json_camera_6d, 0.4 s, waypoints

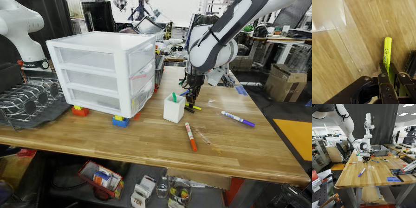R 174 3 742, 1 85 53, -54 45 -71, 10. Camera 420, 2 -84 -55
{"arm": {"position": [0.174, 0.003, 0.742], "rotation": [0.841, 0.281, -0.463, -0.541, 0.453, -0.708], "gripper": 0.010}}

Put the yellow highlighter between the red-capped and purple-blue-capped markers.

{"arm": {"position": [0.174, -0.018, 0.726], "rotation": [0.836, 0.285, -0.469, -0.549, 0.450, -0.704], "gripper": 0.000}}
